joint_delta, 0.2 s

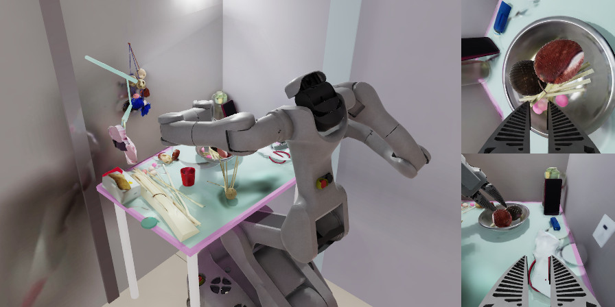R joints -129 -12 26 -158 22 -48 11, 356 -283 92, 79 13 -60, 17 -99 0, 42. L joints -6 28 99 -93 5 29 -44, 614 -65 48, 39 -31 -87, -68 53 -50, 33. Camera -841 1019 1248, 63 -53 -56, -65 -76 0

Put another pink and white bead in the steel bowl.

R500500500500500500500501 L499499498502499498498502
